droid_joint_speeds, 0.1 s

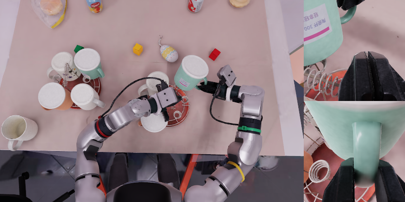R joints -72 -64 45 51 50 34 80, 376 -208 158, 39 77 -50, 73 -59 -33, 15. L joints -71 24 -38 -1 -55 51 -12, 324 -121 171, 31 -86 -40, -95 -32 -2, 2. Camera 137 -5 853, 26 -3 -97, -2 -100 2

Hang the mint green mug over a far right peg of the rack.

[0.14, -0.03, -0.04, -0.17, 0.07, -0.03, -0.13, 1.00, 0.01, -0.01, 0.00, -0.04, 0.00, 0.00, 0.04, 0.97]
